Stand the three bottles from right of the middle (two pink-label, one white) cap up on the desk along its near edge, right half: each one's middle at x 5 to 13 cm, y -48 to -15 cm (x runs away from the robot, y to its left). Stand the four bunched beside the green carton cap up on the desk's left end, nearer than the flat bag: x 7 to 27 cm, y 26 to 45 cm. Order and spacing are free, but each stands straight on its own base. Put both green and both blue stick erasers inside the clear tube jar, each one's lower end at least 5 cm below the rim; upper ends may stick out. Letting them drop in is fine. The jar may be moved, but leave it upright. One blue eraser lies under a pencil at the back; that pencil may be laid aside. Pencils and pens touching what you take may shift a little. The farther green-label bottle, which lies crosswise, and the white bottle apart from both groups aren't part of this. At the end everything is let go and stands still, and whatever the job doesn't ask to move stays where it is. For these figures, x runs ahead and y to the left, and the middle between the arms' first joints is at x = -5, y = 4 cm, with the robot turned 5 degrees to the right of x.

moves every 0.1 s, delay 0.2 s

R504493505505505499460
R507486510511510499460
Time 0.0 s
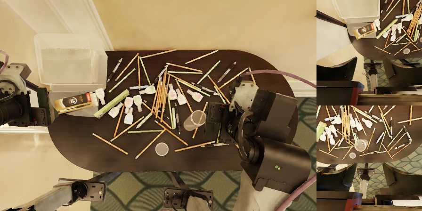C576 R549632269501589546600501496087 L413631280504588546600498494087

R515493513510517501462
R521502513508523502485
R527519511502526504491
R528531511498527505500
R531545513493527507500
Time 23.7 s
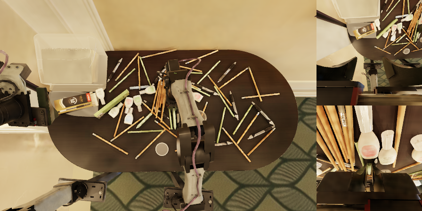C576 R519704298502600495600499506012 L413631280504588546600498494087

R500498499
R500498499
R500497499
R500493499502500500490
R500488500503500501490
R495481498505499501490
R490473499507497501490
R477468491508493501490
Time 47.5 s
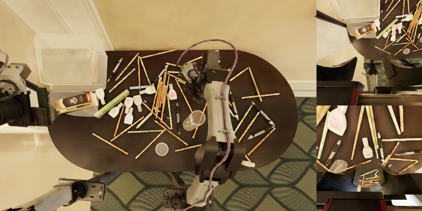C576 R548689312498598517566488574053 L413631280504588546600498494087

R502512502493495496500
R502504500497497499500
R501499502
R501499501499497500500
R501501499498497500500
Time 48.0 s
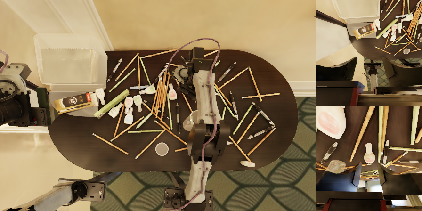C576 R547696313507600502559495580053 L413631280504588546600498494087

R501502498498497500500
R501502498498497500500
R501501498498498500500
R501501499
hold
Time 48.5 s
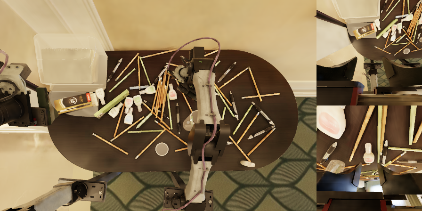C576 R547696313507600502558495581053 L413631280504588546600498494087

hold
hold
hold
hold
hold
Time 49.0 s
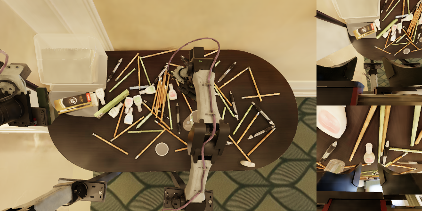C576 R547697313507600500557496582053 L413631280504588546600498494087

R501500500500500500493
R501500500500500500493
R501505499499498500495
R502511499497496500500
R502515498496497500500
R501518498496499500500
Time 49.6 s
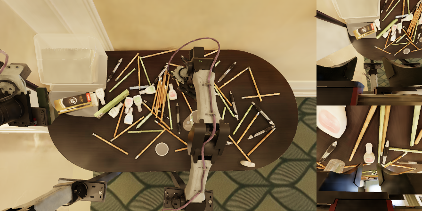C576 R547696313507600500556496582046 L413631280504588546600498494087

R501516499496500500500
R501513500
R501510500
R500508499498500500500
R500508500
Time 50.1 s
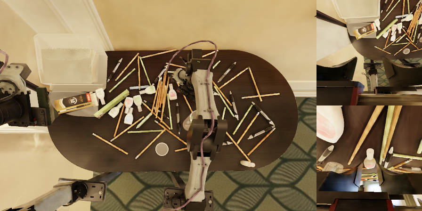C576 R547702313506600496555500584046 L413631280504588546600498494087

R501508500
R501506499
R501503499
hold
hold
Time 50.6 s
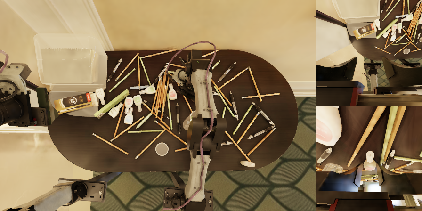C576 R547704313506600494555501584046 L413631280504588546600498494087

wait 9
R500501499500500500460
R500501500500500500460
R500501500500500500463
R500501500500500500463
R500501500500500500463
hold
hold
R500496500501500500490
R500491500502500500490
R503479498504501500490
R506468496506502499490
R517456487507505499490
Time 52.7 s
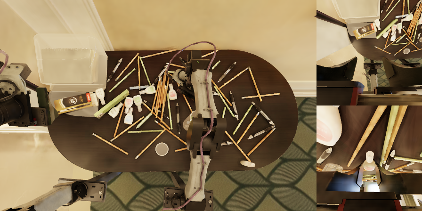C576 R547704312506600494555501584038 L413631280504588546600498494087

R529444482510508499490
R549435477513515497490
R562433476516519495490
R563440476519522492490
R559448475519524489490
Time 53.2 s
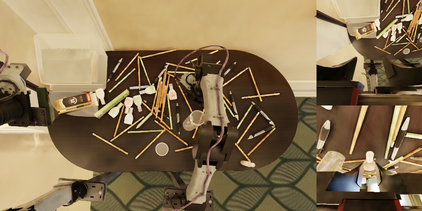C576 R556695303506600494562501578038 L413631280504588546600498494087

R549453478525529483490
R543453483532534478490
R535451483539538474490
R533448485545541472490
R531447484550542473490
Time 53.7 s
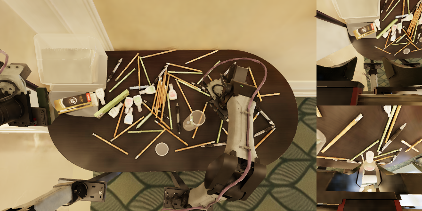C576 R576684286521598505582480554038 L413631280504588546600498494087

R531448483553542474490
R528448481556541476490
R524448481558541477490
R522448479562540479490
R520449478565539480490
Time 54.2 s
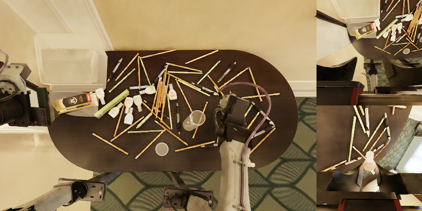C576 R581677270554580527583444501038 L413631280504588546600498494087

R519455475566538482490
R519459475567538484490
R518469479567537486490
R516476481566536488490
R514482487566536489490
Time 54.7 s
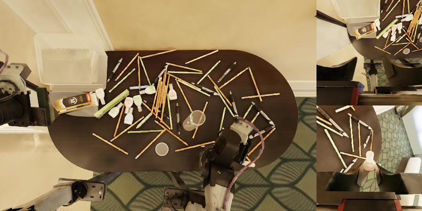C576 R584675254581548535558447438038 L413631280504588546600498494087

R513484492568536489490
R511490497567535488490
R507497501565534488490
R504503504551528489490
R503503507540522490490
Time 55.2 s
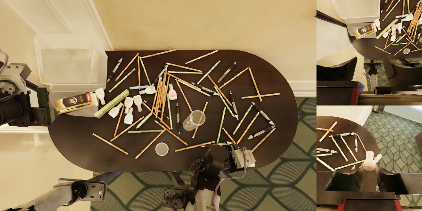C576 R587685244596524517521485403038 L413631280504588546600498494087

R502499510526513492490
R501500510513506496490
R501492510511503497490
R502487511512502497490
R502485512512502496490
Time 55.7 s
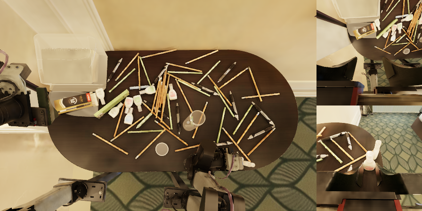C576 R586696242598518503503497400038 L413631280504588546600498494087

R502485512512502496490
R502485511512502496490
R502484511512502496490
R502485510511502497490
R502488509509502498490
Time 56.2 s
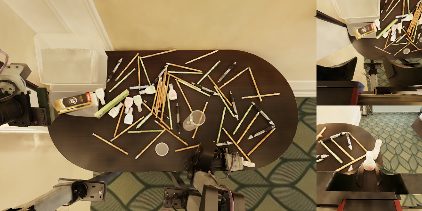C576 R586696243598517503503499400038 L413631280504588546600498494087

R501490507507501498490
R501494505504500499490
R500498501
hold
hold
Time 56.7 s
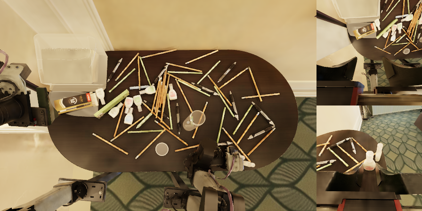C576 R587693245599514502501508400038 L413631280504588546600498494087

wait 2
R500505499497500501490
R500509499495500501490
R500512499493500501490
R500514499491500502490
R500513501493500502490
R500511501493500501490
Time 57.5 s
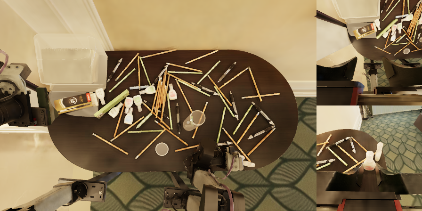C576 R587694245599515502501506400038 L413631280504588546600498494087

R500513498492500502490
R499512497493500502490
R500508499495500501490
R500508498495500501490
R499508497494500501490
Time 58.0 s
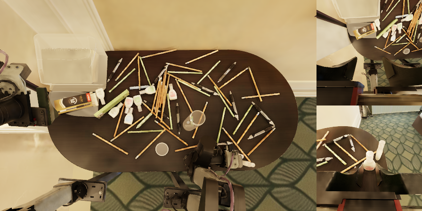C576 R587696246599516502501503400038 L413631280504588546600498494087

R499507498495500501490
R500506498496500501490
R499506498496500501490
R499505497496500501490
R500503498
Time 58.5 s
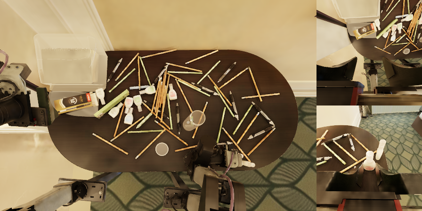C576 R587697246599516501501501400038 L413631280504588546600498494087

R500502498
R500502499
hold
hold
hold
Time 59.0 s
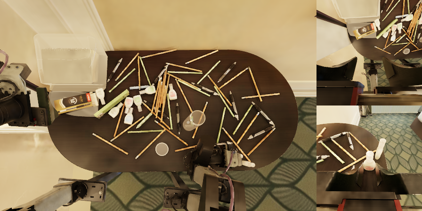C576 R587698245599517501501498400038 L413631280504588546600498494087

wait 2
R500500500501500500516
R500500500501500500516
R500500500501500500514
hold
R500494500503500499500
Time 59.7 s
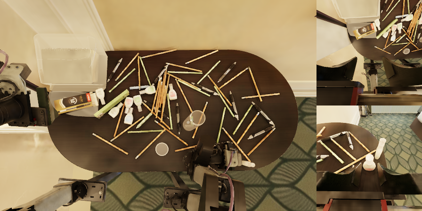C576 R587698245599517501501497400052 L413631280504588546600498494087

R500488500506500499500
R500476500513500497500
R500465500519500496500
R498457498523498496500
R497452499525496496500
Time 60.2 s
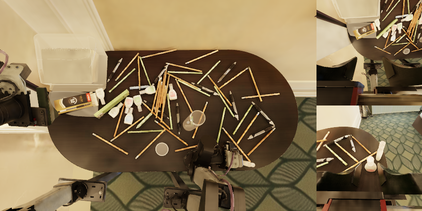C576 R587694246599515502501506400053 L413631280504588546600498494087

R494444503525491496500
R491441508523486496500
R485441518513478497500
R480442528503471496500
R472445544491464495500
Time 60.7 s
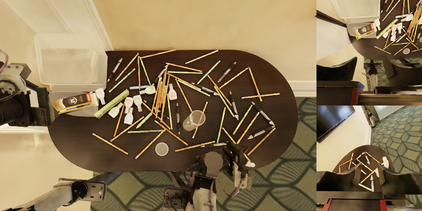C576 R586669247599504510507547412053 L413631280504588546600498494087

R465449554483460494500
R454466564472456494500
R447482569465454494500
R440499570460453494500
R436510567457453494500
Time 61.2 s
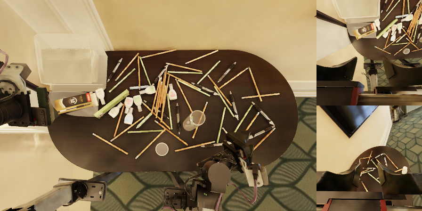C576 R577644263589500546541545421053 L413631280504588546600498494087

R432518561457453494500
R430519556459453495500
R430521550461454497500
R430522548462455498500
R430527544463456500500
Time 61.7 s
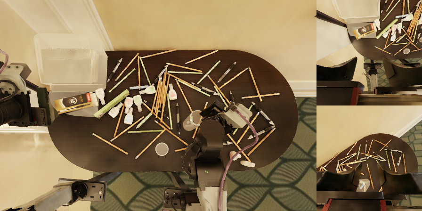C576 R555646290556531577580505440053 L413631280504588546600498494087

R429531540463457501500
R433538535464459504500
R436544531464461506500
R445553526466465507500
R451558523468469508500
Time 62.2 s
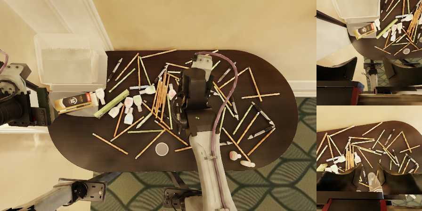C576 R533657312519567572598490484053 L413631280504588546600498494087

R462561516473476507500
R470559513478482506500
R479552508485489504500
R484545509490493502500
R486537505493494502500
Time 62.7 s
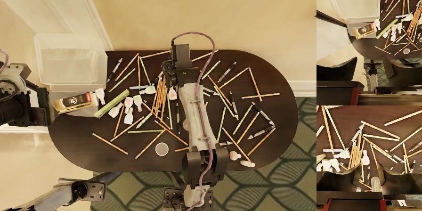C576 R521681325499589546599496510053 L413631280504588546600498494087

R487531505494495502500
R489523503496495502500
R490517503497495503500
R490509502498495503500
R490505503499495503500
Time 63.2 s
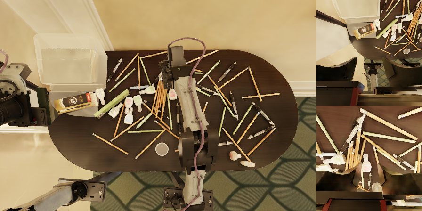C576 R520695326499593536599496512053 L413631280504588546600498494087

R490503503500495503500
R490503501500495503500
R490503500499495503500
R490504500499495503500
R491503500499496503500
R493503500500497502500
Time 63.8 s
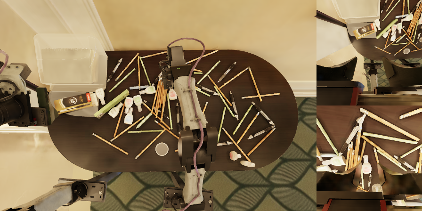C576 R519696326499593536599496513053 L413631280504588546600498494087

R496501501
R498499501
hold
hold
hold
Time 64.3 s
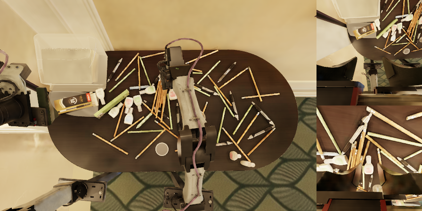C576 R517697326496594535599499516053 L413631280504588546600498494087

R501500501500500500470
R501500501500500500470
R501500502500500500481
hold
R499500503
